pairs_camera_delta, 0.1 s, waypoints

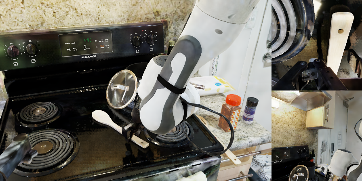R -11 160 889, -26 70 67, -70 34 -63, 45. Camera 574, 0 -87 -48

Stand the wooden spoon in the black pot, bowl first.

position x=+0 y=+0 z=+0 rotation rx=+0.3 ry=-0.8 rz=-0.7 grip=-40
